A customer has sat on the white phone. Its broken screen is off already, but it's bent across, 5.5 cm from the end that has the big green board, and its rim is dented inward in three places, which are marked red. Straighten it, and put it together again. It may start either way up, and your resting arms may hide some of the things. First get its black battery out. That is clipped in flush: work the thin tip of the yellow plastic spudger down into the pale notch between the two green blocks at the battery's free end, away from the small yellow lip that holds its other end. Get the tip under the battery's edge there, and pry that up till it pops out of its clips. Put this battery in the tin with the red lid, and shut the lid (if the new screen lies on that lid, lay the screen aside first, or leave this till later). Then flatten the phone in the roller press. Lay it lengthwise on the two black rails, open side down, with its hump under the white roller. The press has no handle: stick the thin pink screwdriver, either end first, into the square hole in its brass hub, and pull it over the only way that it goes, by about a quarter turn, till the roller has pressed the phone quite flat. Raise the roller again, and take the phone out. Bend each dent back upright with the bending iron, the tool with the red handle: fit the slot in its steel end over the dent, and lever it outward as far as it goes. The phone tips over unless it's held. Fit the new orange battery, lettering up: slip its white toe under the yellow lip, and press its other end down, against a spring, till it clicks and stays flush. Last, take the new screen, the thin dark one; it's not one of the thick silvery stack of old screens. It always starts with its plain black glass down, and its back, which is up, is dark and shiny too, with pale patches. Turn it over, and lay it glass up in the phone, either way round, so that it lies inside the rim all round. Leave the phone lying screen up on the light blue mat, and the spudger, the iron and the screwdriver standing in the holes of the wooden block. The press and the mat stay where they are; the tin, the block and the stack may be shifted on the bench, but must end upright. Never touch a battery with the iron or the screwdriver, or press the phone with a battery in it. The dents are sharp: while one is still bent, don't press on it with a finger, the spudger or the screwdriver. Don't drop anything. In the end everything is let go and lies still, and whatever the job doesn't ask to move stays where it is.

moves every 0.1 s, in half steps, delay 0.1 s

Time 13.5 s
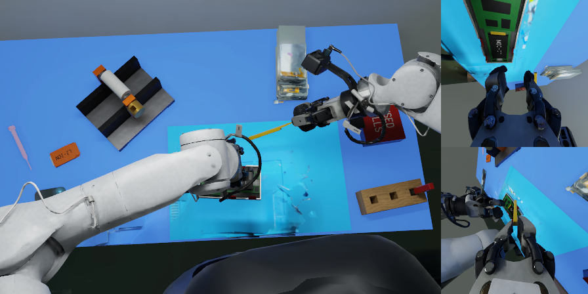C575 R542709319423563493551568553008e628627268 L517725301529593523483481597033e428655252

Re491486507 L529466521513490482500
L534460526516488478500
L526468517513492484500
L520476516513492484500
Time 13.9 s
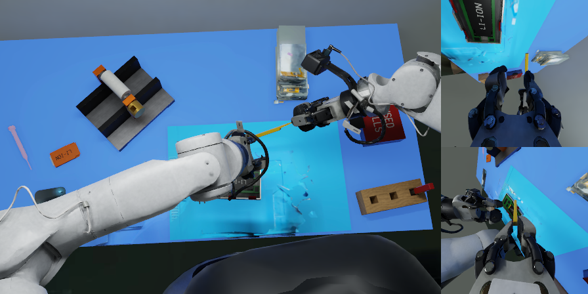C575 R542709319423563493551568553008e627626269 L523717305539585535474474593033e427656250

L523476518513490482500
L522478514511492484500
L515486509508496489500e500520490
L511490508508496491500e500520490
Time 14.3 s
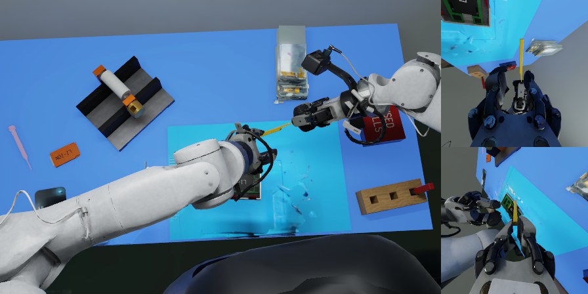C575 R542709319423563493551568553008e627626269 L528713309546577544466469589033e426659248

L511490508508494491500
L511490508508494491500
L511490508506496491500
L509490508506496491500
